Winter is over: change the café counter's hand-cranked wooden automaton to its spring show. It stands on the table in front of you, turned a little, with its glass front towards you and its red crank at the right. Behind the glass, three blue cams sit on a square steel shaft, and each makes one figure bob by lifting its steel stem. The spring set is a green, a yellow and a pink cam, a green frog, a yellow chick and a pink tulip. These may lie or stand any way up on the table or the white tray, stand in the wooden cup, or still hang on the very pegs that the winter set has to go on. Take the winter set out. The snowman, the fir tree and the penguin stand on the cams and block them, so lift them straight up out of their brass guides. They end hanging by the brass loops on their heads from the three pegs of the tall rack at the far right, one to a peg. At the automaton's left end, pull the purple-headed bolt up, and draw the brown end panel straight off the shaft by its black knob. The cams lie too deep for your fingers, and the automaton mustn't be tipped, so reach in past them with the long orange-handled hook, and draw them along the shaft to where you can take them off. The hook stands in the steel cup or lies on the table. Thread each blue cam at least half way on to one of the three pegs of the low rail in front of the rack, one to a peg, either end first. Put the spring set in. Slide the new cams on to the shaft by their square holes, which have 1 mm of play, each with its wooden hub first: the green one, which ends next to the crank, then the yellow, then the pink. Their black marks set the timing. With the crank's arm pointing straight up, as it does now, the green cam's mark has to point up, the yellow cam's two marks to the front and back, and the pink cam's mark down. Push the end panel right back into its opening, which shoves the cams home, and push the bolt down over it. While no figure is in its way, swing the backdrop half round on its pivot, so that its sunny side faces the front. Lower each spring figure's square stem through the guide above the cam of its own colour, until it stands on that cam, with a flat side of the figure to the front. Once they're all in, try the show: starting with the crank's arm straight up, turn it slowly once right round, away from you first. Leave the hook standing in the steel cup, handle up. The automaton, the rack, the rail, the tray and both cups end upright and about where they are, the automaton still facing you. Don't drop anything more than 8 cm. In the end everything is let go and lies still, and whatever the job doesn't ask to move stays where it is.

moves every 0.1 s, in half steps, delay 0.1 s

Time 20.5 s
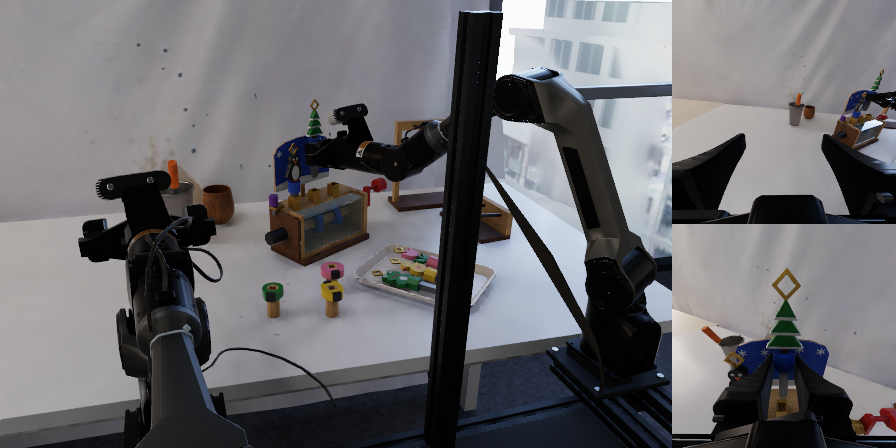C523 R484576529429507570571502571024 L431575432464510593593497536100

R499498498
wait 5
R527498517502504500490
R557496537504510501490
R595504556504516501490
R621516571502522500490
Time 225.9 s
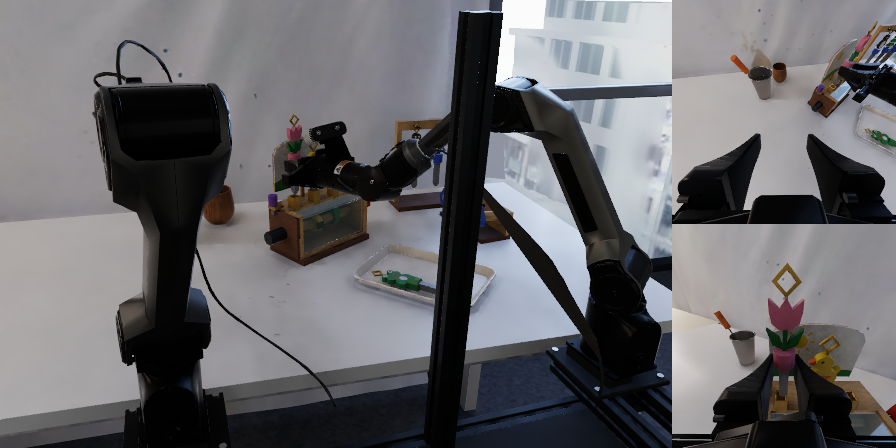C523 R475582519431506572572500569024 L435572463500564577600497503060

R493524494
R495520495
R497512495
R499506498
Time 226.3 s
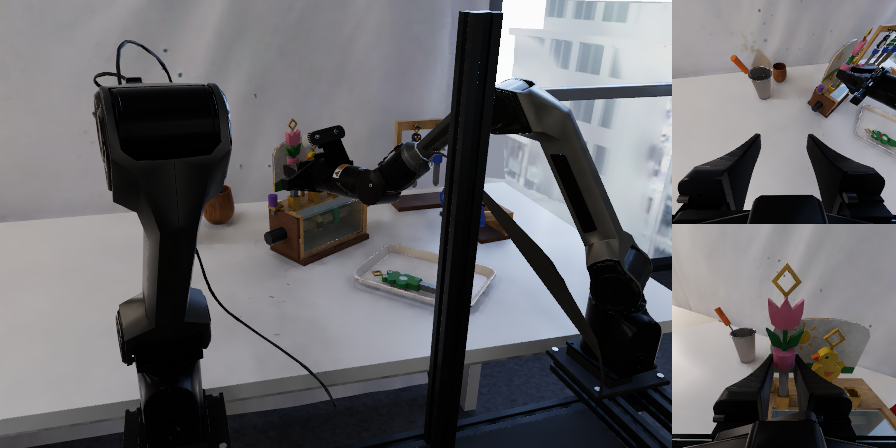C523 R474584519431508572572499569024 L435572463500564577600497503060

R499506498
R500506498
R500506498
R500504498
R500504498
R500504498
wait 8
R500508500
R500512498
R500516498
R500522498
R500528498497500497490
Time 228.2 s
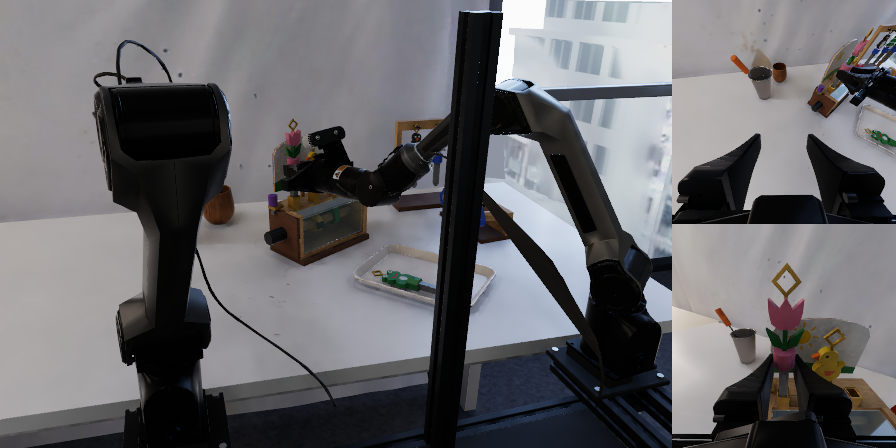C523 R474584518431506572572499569024 L435572463500564577600497503060

R500534498495500497490
R499538498495500495490
R500544498495500495490
R500542500495500495490
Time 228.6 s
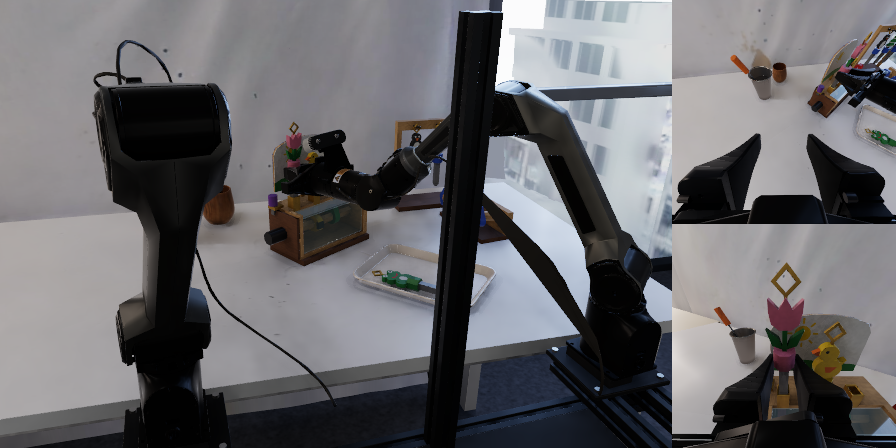C523 R474586518431506572572500569024 L435572463500564577600497503060

R500538500
R500532500
R500538500
R500542502
